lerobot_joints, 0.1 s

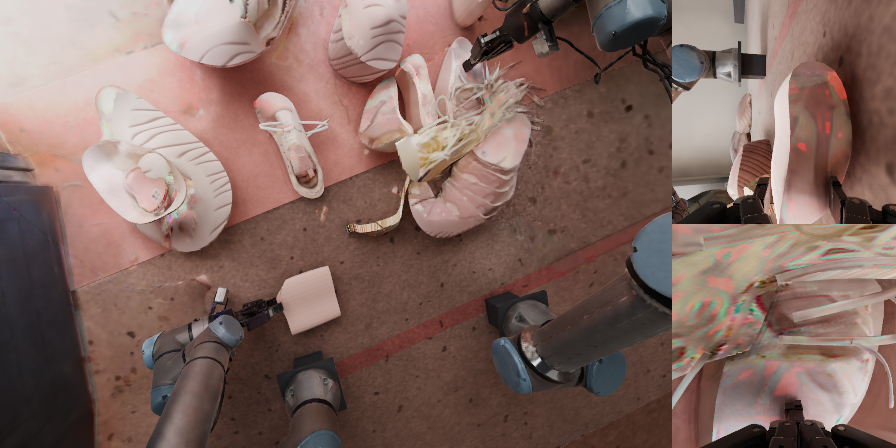R joints 77 -40 62 -97 -71 -17, 747 -275 123, -17 37 -91, 0 93 38, 0. L joints 118 -51 134 -113 -148 64, 259 360 57, 0 -97 -26, 0 26 -97, 49. Camera 547 210 795, -15 -9 -98, -25 -96 12
{"right_j1.pos": 77.3, "right_j2.pos": -39.9, "right_j3.pos": 62.4, "right_j4.pos": -96.7, "right_j5.pos": -71.1, "right_j6.pos": -16.6, "right_grip.pos": 0, "left_j1.pos": 117.7, "left_j2.pos": -51.0, "left_j3.pos": 134.1, "left_j4.pos": -113.1, "left_j5.pos": -148.2, "left_j6.pos": 64.5, "left_grip.pos": 56}

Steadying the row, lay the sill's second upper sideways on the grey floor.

{"right_j1.pos": 77.3, "right_j2.pos": -39.9, "right_j3.pos": 62.4, "right_j4.pos": -96.7, "right_j5.pos": -71.1, "right_j6.pos": -16.6, "right_grip.pos": 0, "left_j1.pos": 118.4, "left_j2.pos": -63.8, "left_j3.pos": 133.7, "left_j4.pos": -108.3, "left_j5.pos": -144.1, "left_j6.pos": 57.7, "left_grip.pos": 57}
